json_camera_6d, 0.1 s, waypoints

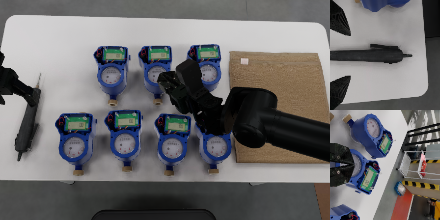R -7 -100 880, -49 -46 74, 82 -53 21, 0. L -434 -15 879, -5 43 90, -100 -8 -1, 79. Camera 943, 3 -32 -95
{"right": {"position": [-0.007, -0.100, 0.880], "rotation": [-0.298, -0.709, -0.640, 0.819, -0.534, 0.209], "gripper": 0.000}, "left": {"position": [-0.434, -0.015, 0.879], "rotation": [-0.072, 0.898, -0.434, -0.996, -0.084, -0.010], "gripper": 0.079}}

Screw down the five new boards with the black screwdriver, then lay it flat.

{"right": {"position": [-0.007, -0.100, 0.880], "rotation": [-0.293, -0.710, -0.640, 0.823, -0.528, 0.210], "gripper": 0.000}, "left": {"position": [-0.435, -0.013, 0.890], "rotation": [-0.077, 0.897, -0.436, -0.996, -0.090, -0.010], "gripper": 0.069}}
